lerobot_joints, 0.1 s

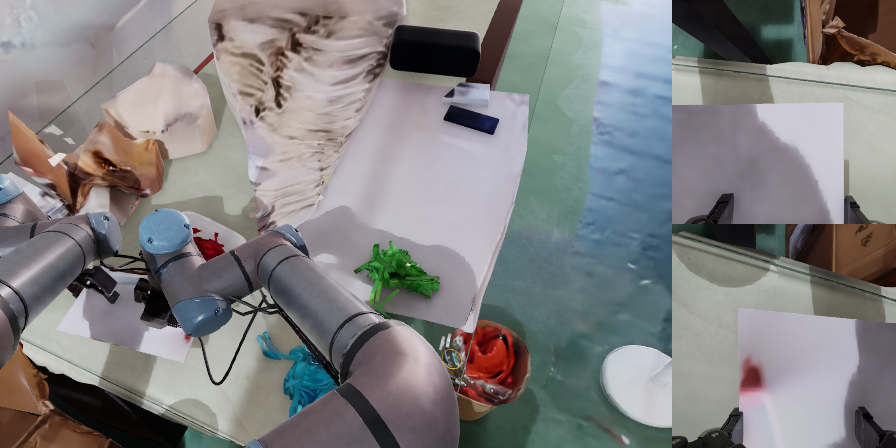R joints 140 -54 82 -126 -81 45, 343 387 75, -2 20 -98, -9 97 20, 87. L joints 119 -83 121 -121 -100 30, 336 565 78, -1 -21 -98, 0 98 -21, 88. Camera 7 -44 953, 59 17 -79, 28 -96 0
{"right_j1.pos": 139.5, "right_j2.pos": -54.0, "right_j3.pos": 82.5, "right_j4.pos": -126.4, "right_j5.pos": -81.0, "right_j6.pos": 45.1, "right_grip.pos": 100, "left_j1.pos": 119.1, "left_j2.pos": -82.9, "left_j3.pos": 120.5, "left_j4.pos": -120.9, "left_j5.pos": -100.0, "left_j6.pos": 30.2, "left_grip.pos": 100}

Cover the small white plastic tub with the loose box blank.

{"right_j1.pos": 139.6, "right_j2.pos": -54.5, "right_j3.pos": 82.3, "right_j4.pos": -126.0, "right_j5.pos": -81.0, "right_j6.pos": 45.1, "right_grip.pos": 100, "left_j1.pos": 119.2, "left_j2.pos": -83.5, "left_j3.pos": 120.1, "left_j4.pos": -120.0, "left_j5.pos": -100.1, "left_j6.pos": 30.3, "left_grip.pos": 100}
